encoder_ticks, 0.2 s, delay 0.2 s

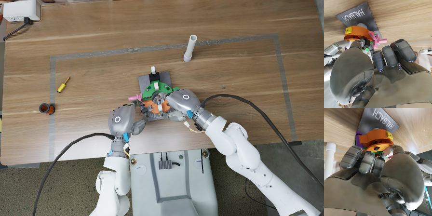R joints -56 -36 -28 -123 -36 -16 28, 470 20 120, 1 49 -87, -100 -7 -5, 24, tips -54 -144 235, -53 -176 234, -27 -142 136, -6 -143 132, 16 -145 128. L joints 66 42 34 -138 44 52 -11, 466 81 120, 25 -45 -86, 91 41 5, 12, tips -44 158 223, -44 178 224, -21 153 128, -1 156 123, 20 157 118. Camera 347 29 888, 16 -2 -99, -11 -99 0
1409,1640,1730,652,1642,1865,2361,24,-54,-144,235,-53,-176,234,-27,-142,136,-6,-143,132,16,-145,128,2801,2527,2432,476,2553,2634,1924,12,-44,158,223,-44,178,224,-21,153,128,-1,156,123,20,157,118

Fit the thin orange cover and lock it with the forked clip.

1409,1640,1730,652,1642,1865,2361,13,-54,-144,235,-53,-176,234,-27,-142,136,-6,-143,132,16,-145,128,2803,2528,2428,477,2549,2630,1926,0,-44,158,223,-44,178,224,-21,153,128,-1,156,123,20,157,118
